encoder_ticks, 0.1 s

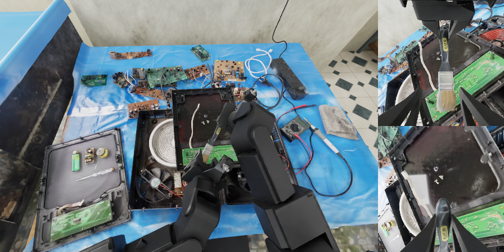R joints -7 1 22 -106 -16 -50 79, 501 -89 197, 43 26 -87, -35 -83 -42, 20. L joints -4 -11 -67 101 -32 39 -50, 387 -30 192, 89 -17 -42, -35 -84 -42, 51. Torso joints 33. Base. Camera 218 26 673, 50 -1 -87, 0 -100 0
1969,2058,2303,837,1863,1476,2942,20,2004,1927,1291,3201,1684,2494,1482,51,33,0,0,2048

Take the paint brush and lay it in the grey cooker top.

1969,2058,2303,837,1863,1476,2942,0,2009,1935,1291,3165,1698,2495,1494,52,33,0,0,2048
